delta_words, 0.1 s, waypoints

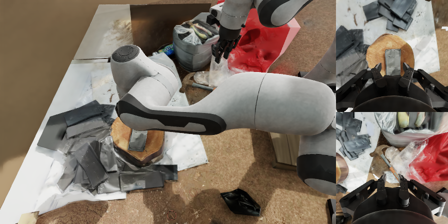R 219 600 662, -1 100 -1, 81 1 58, 38. L -110 680 408, -2 100 1, 99 2 -11, 68. Camera 806, 0 83 55, 100 0 0

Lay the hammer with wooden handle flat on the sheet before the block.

R left 25 down 31 near 4 ccw 12 tipright 1 open 11 L right 44 up 45 near 38 tipnear 1 tipright 1
